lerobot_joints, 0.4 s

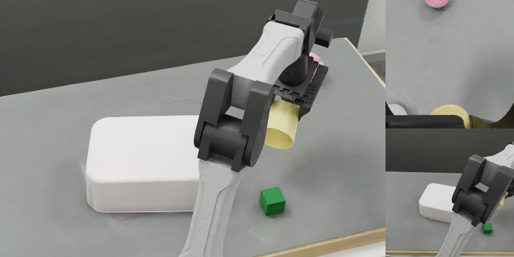R joints -63 117 111 -59 -1 2, 211 -400 148, 21 -37 -91, -90 -44 -4, 58. Camera -399 288 971, 58 -43 -70, -60 -80 0
{"j1.pos": -62.9, "j2.pos": 116.8, "j3.pos": 110.7, "j4.pos": -58.8, "j5.pos": -1.4, "j6.pos": 1.9, "grip.pos": 78}

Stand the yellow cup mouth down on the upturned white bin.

{"j1.pos": -55.8, "j2.pos": 99.0, "j3.pos": 90.4, "j4.pos": -42.3, "j5.pos": -1.4, "j6.pos": 1.2, "grip.pos": 61}
